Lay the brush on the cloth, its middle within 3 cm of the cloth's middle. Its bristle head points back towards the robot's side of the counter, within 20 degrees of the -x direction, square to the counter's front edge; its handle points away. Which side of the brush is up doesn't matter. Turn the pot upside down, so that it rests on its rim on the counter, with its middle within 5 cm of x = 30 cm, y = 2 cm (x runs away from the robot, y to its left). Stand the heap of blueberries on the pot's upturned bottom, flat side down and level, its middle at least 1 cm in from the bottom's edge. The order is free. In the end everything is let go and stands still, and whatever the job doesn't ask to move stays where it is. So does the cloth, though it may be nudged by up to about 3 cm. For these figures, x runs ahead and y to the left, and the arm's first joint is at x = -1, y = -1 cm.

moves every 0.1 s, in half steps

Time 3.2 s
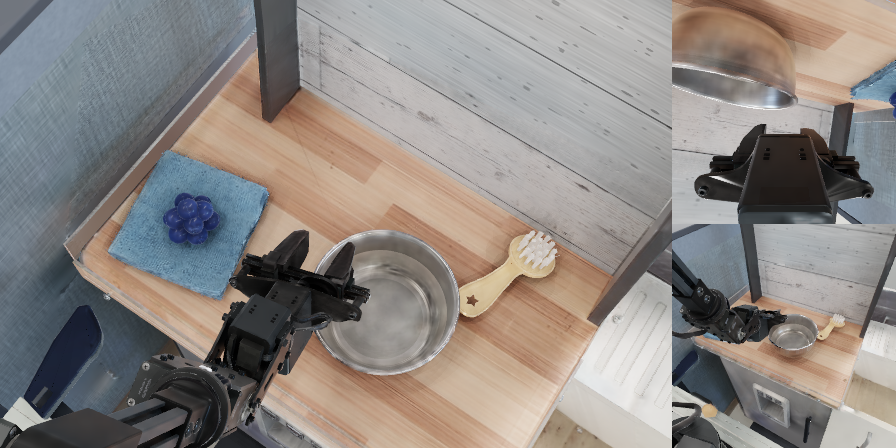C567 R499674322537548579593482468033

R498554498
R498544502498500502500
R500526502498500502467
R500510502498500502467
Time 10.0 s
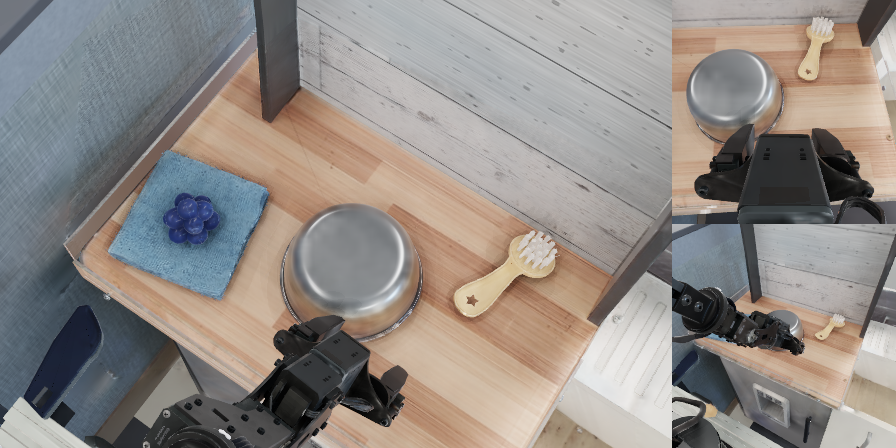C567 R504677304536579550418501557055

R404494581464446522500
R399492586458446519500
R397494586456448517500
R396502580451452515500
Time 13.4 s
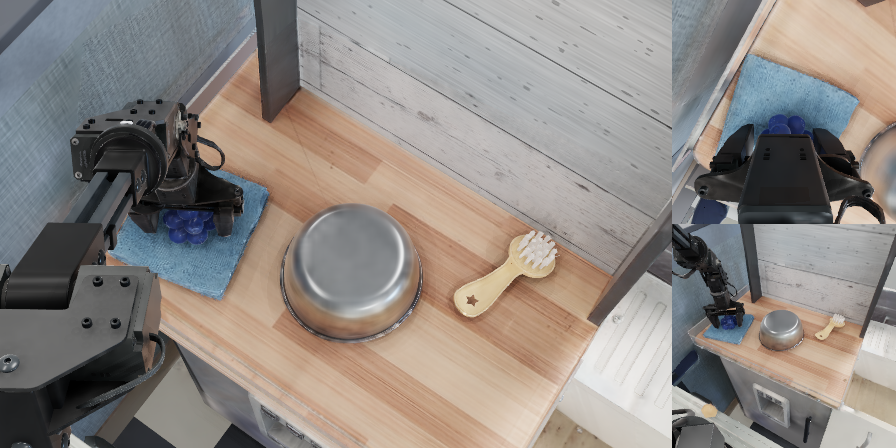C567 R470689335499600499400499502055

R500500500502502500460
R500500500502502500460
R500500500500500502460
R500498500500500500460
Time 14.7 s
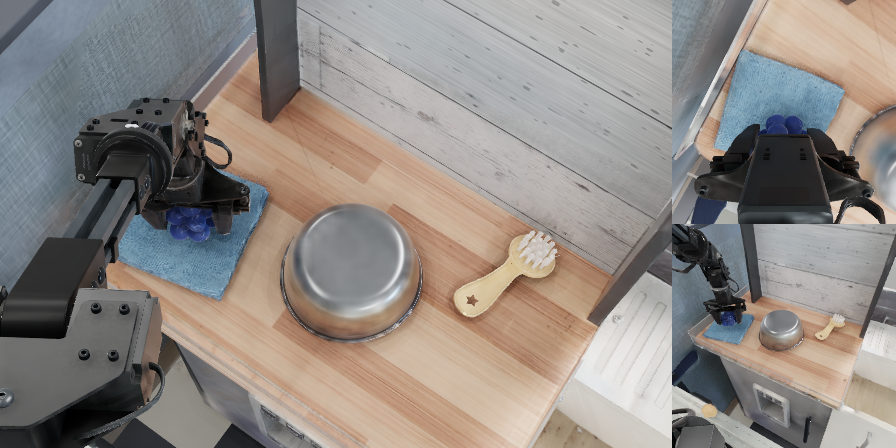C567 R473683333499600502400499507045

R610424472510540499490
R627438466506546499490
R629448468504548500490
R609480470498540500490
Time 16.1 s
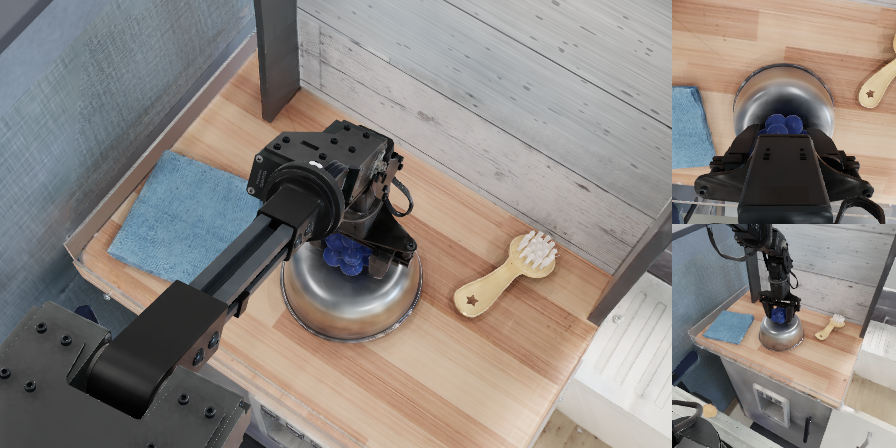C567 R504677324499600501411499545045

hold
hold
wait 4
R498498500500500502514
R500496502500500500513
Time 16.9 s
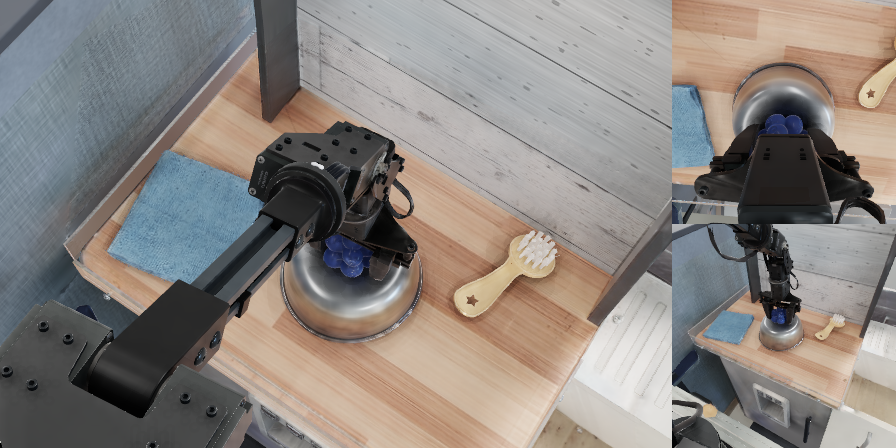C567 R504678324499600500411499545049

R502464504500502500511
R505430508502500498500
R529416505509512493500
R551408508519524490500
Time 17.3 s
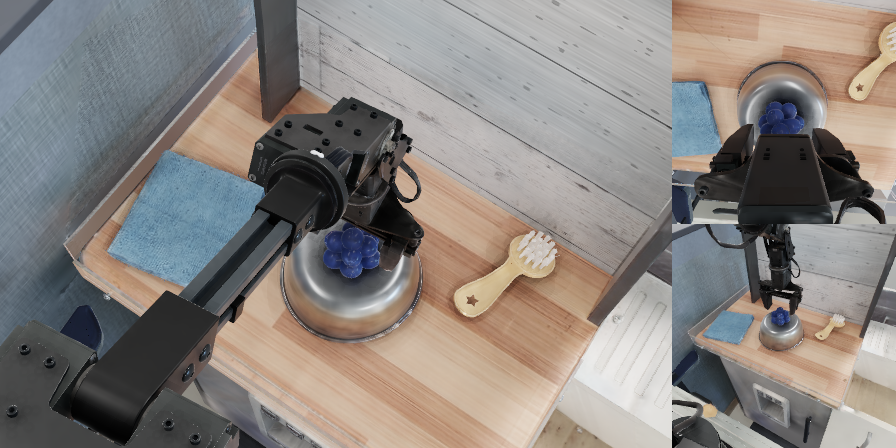C567 R506669324499600501412499548055

R583456503513538492483
R609502500508546495483
R610532496502544500489
R602554491496540504500
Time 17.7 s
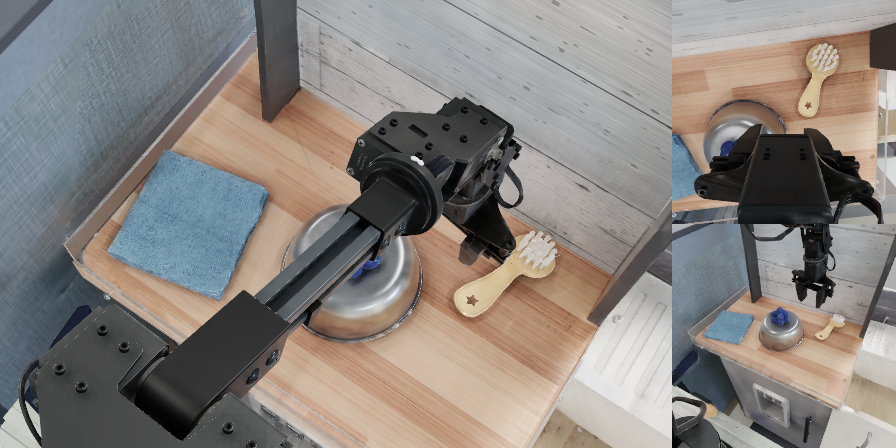C567 R525669323502600505428499569039

R580556493496532504500
R562556495494524505500
R536550500494514505500
R516544502496508504500
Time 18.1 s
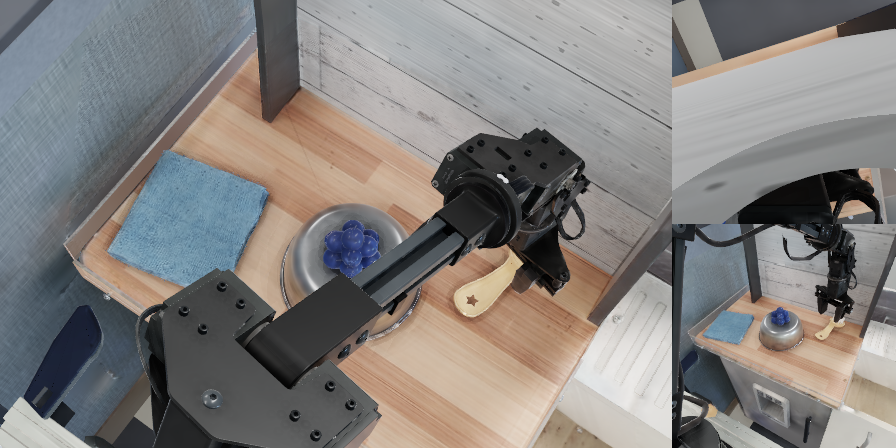C567 R535679322499600500437499578039

R506524503
R504506504
R505494506
R504494504
R505494506
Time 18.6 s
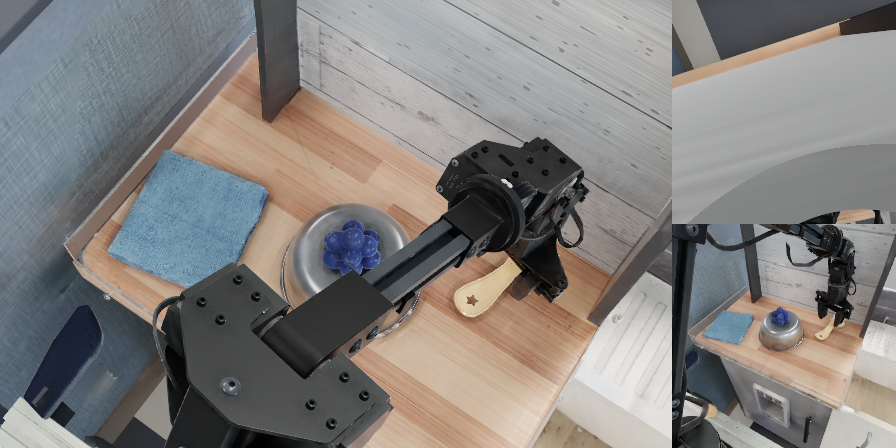C567 R535682322499600500438499578039

R505494506
R502494504
R500498502
R500498502
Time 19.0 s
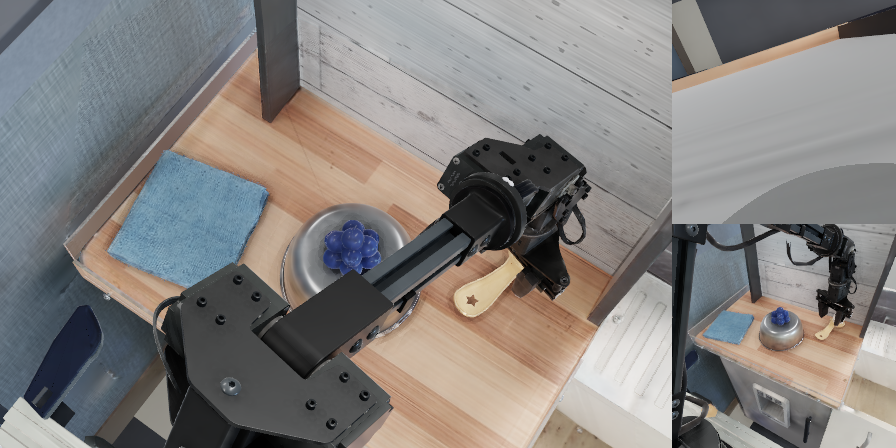C567 R535681322499600500439499579039

R496526498498498500500
R494554497
R491560493
R489554491494500505500
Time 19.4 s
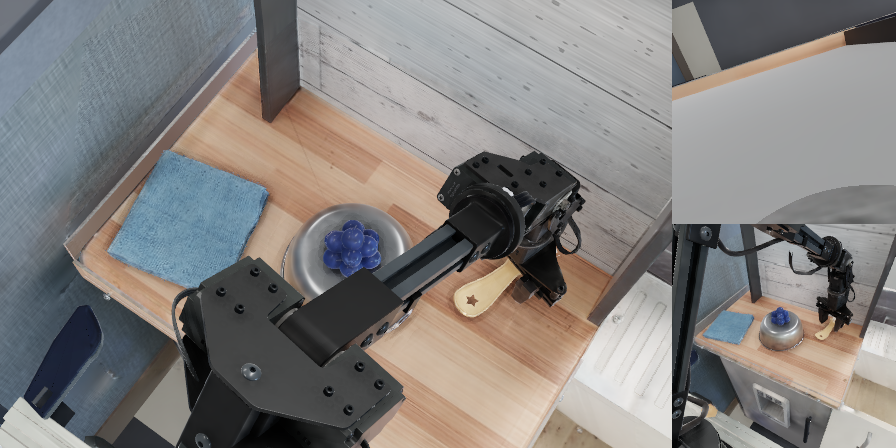C567 R536688323501600502439499579039

R491532495496500504500
R492516497
R494506497
R494504499
R494504497
R494506497
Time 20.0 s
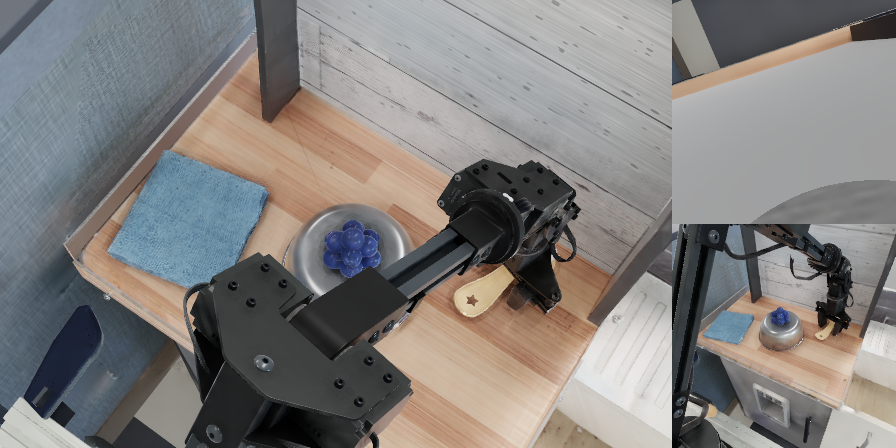C567 R536691323500600501439499579039

R496504498
hold
hold
hold
R498500500498498500461
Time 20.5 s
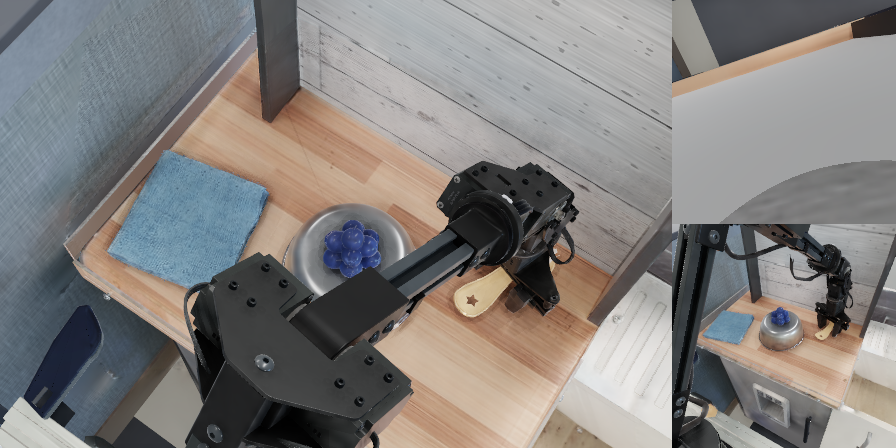C567 R535691322499600501439499579032

R500500500500498500461
R500500500500500500475
R500500500500500500480
R500498498500500500480
R500498500500500500480
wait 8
R496460502504498496490
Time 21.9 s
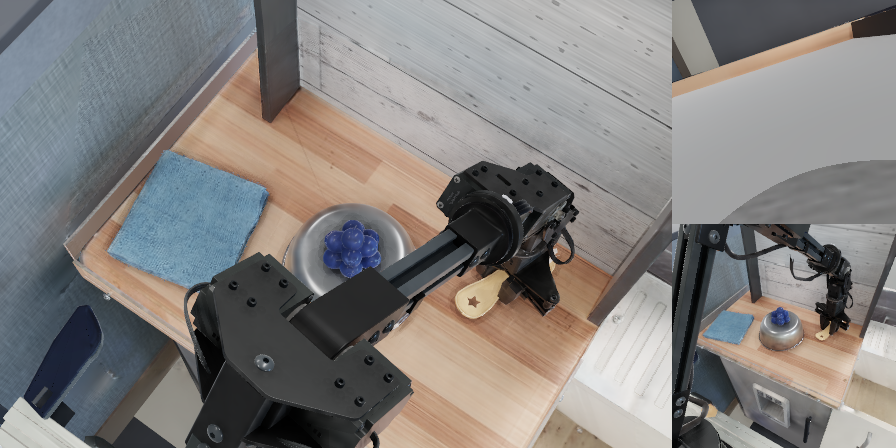C567 R535691322499600501439499579021

R491418507507494493490
R471394511512462485490
R456380521518434478490
R434404523512410479490
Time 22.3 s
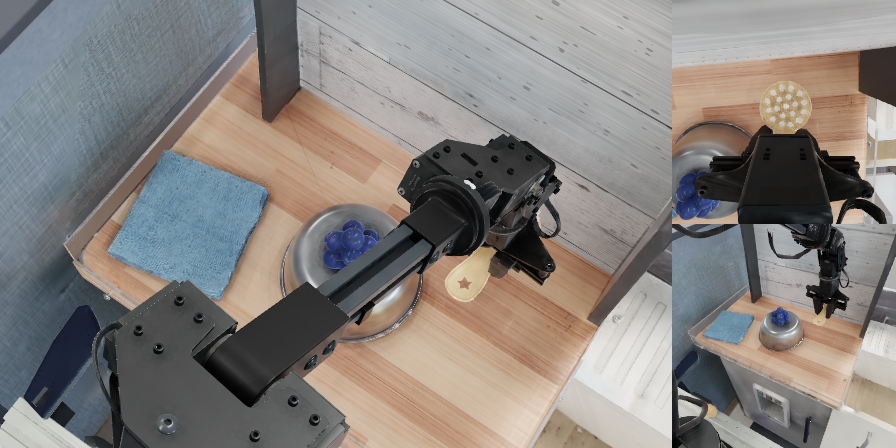C567 R529674323505600507418500557021

R430424526508396479490
R426446524502390482490
R428456522502390480490
R426466522500388480490
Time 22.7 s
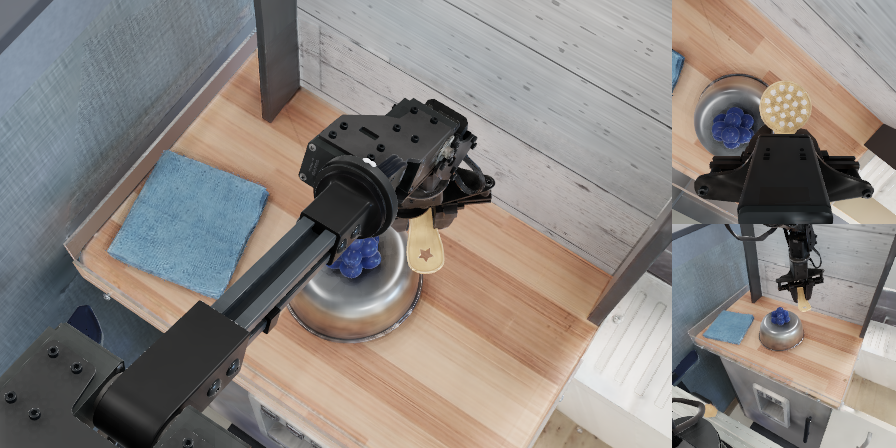C567 R515666327508599513402510482021

R428470520498388480490
R426478522498388480490
R428484520498386480490
R426490520496386482490
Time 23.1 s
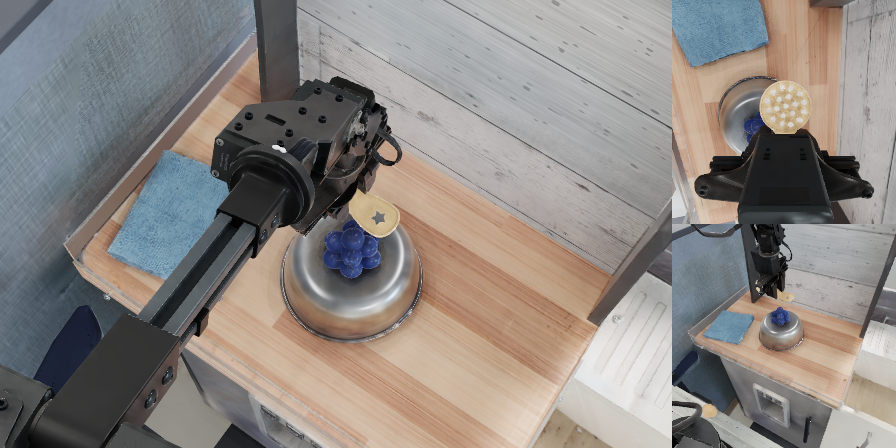C567 R501664330507599516448517416021

R426494518494388483490
R424506519494388483490
R424516519492386485490
R422522521491388487490
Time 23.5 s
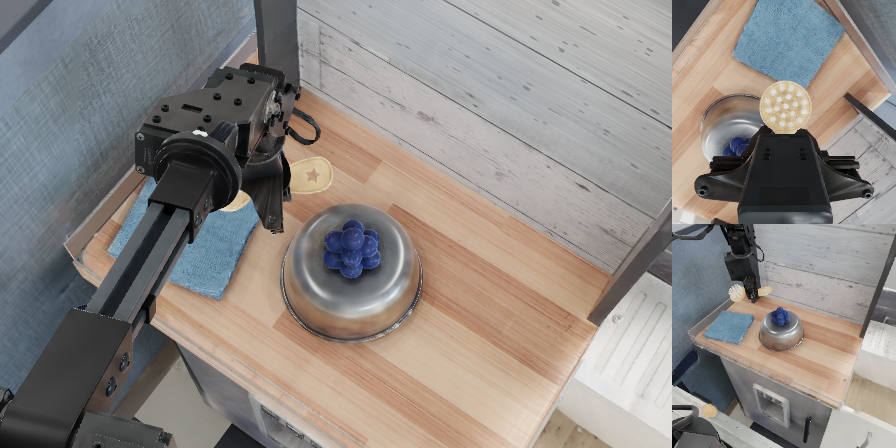C567 R487665333505599516526514405021

R422524523492390487490
R424548520487400491490
R426564520483410494490
R445578514477444496490
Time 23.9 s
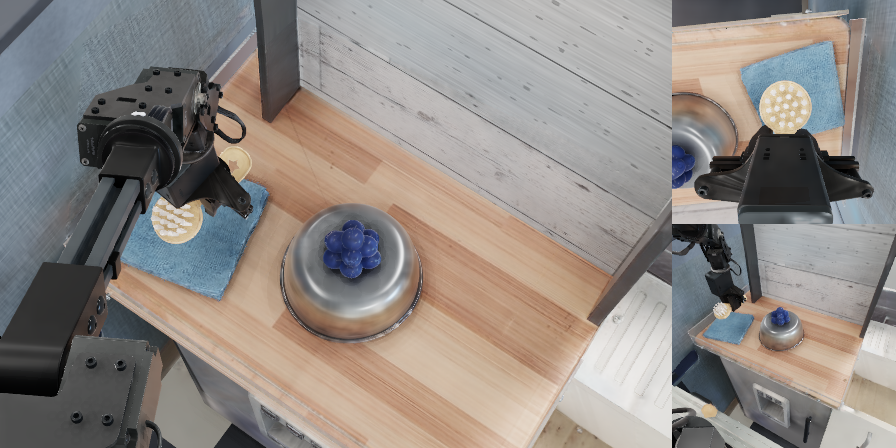C567 R474676335501600506579503439021

R463582510478476498490
R484570502486490500490
R493556495492494499490
R496528496
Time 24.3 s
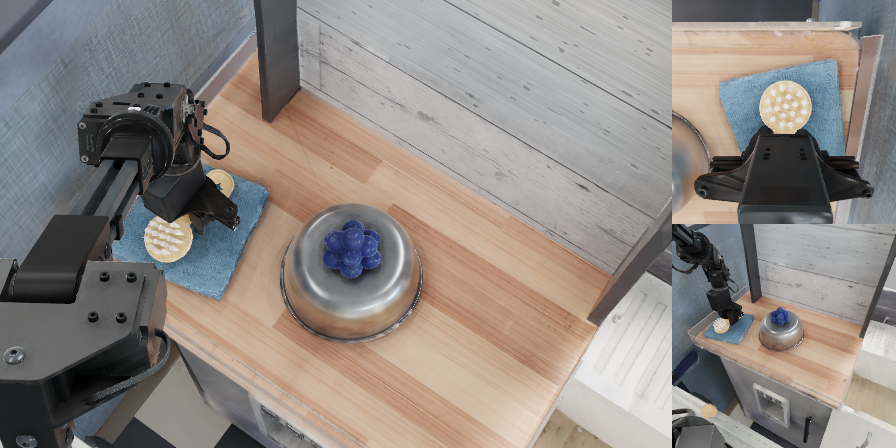C567 R471688336501600498583498444021

R498508502
R498500504
R496500502
hold
R498500504
hold
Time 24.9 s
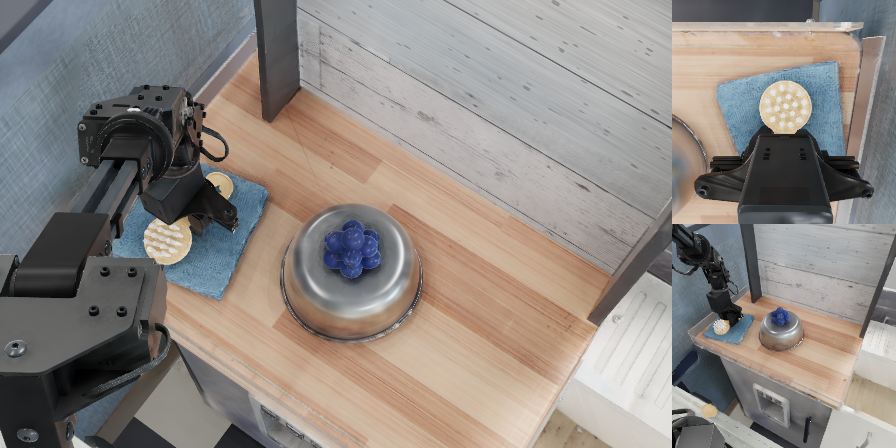C567 R471688336501600498583498444021

hold
hold
hold
R500498500500500500536
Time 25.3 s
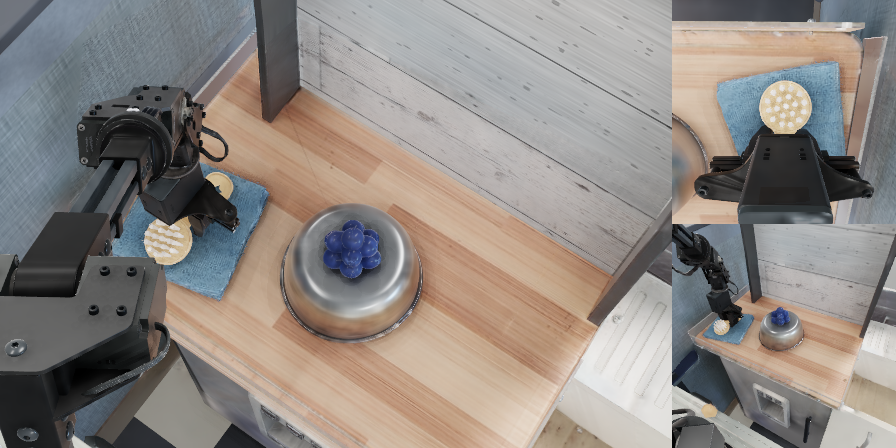C567 R471688336501600498583498445024

R500496502502500500536
R500464504502500500529
R501434508504500500510
R501412506
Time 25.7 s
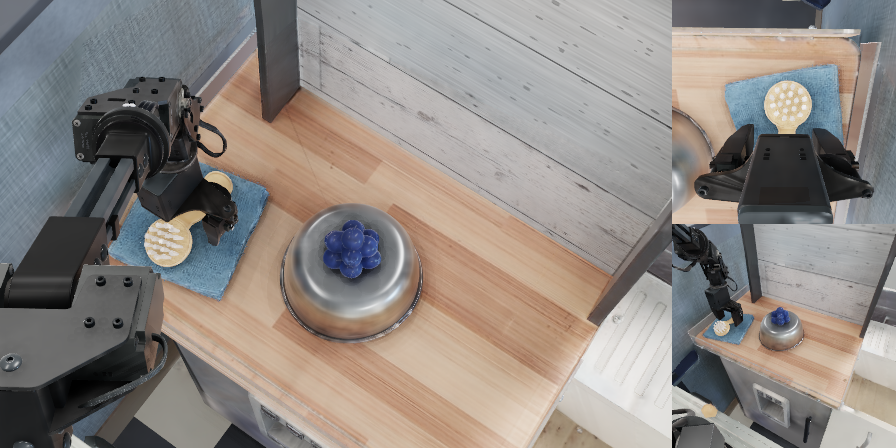C567 R471683335501600496584497445055

R499398510506502499500
R501414506506502499500
R501432506506502499500
R500460502
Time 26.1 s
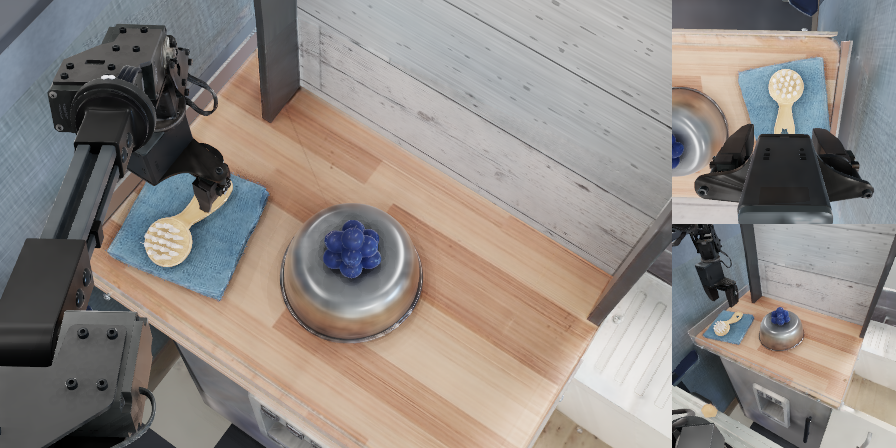C567 R471670336502600497584497446055

R500480504
R500490500
R500490502
R500488502
R500490500
R500492502
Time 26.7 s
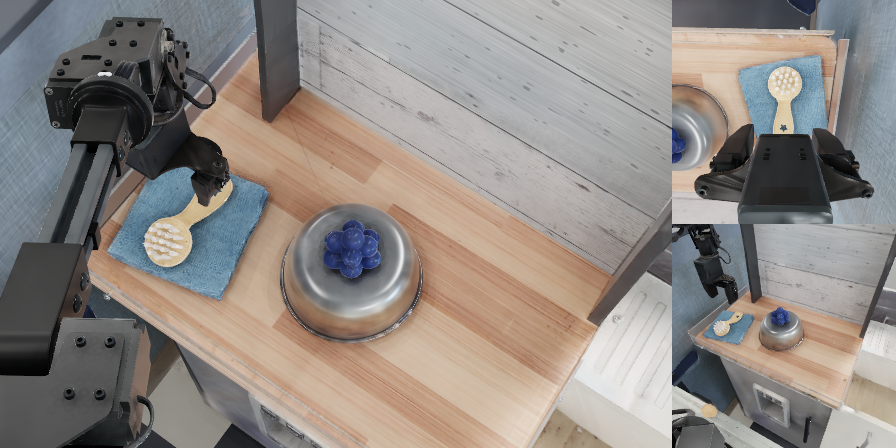C567 R471669336502600498584498446055

R500494502
hold
hold
hold
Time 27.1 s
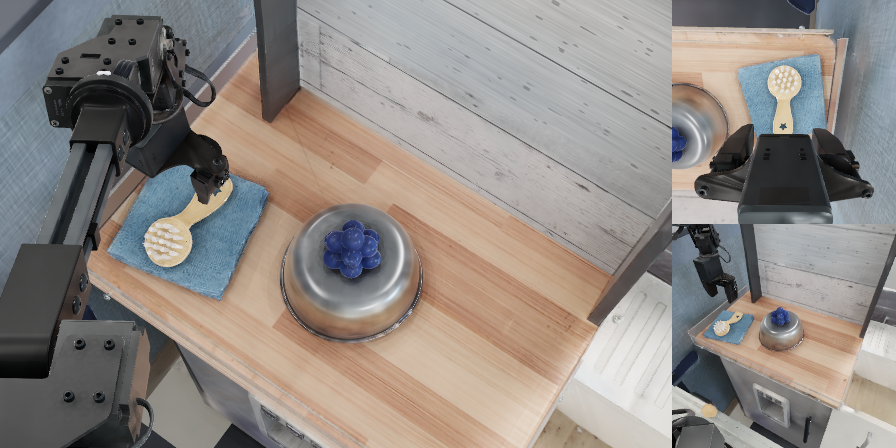C567 R471668336502600499584498446055

hold
hold
hold
hold
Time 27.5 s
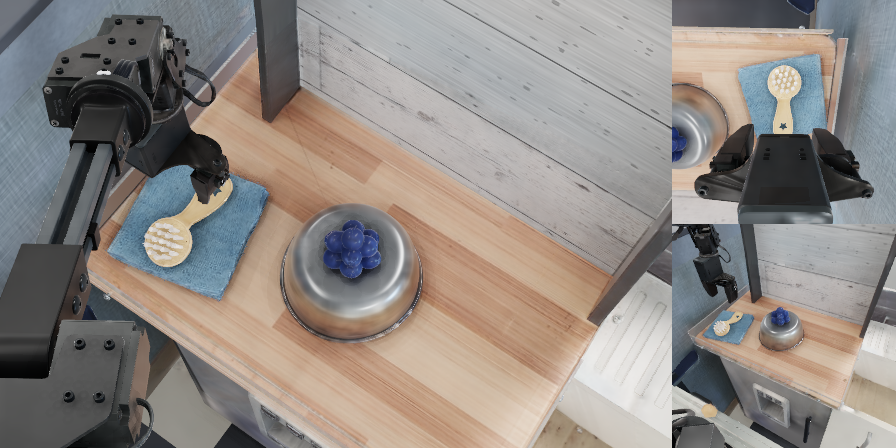C567 R471668336502600499584498446055

hold
hold
hold
hold
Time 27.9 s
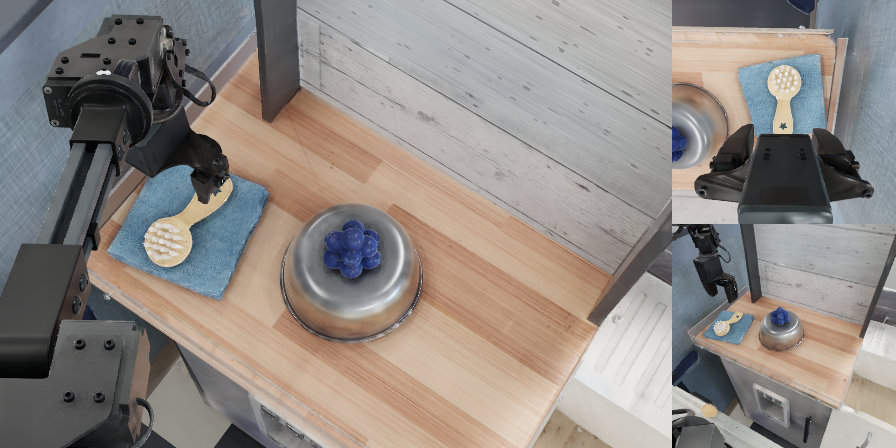C567 R471668336502600499584498445055

hold
hold
hold
hold
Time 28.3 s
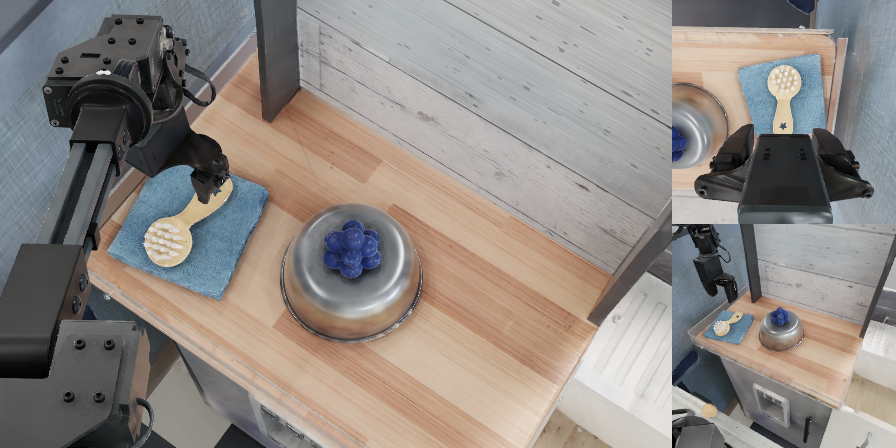C567 R471668336502600499584498445055

done
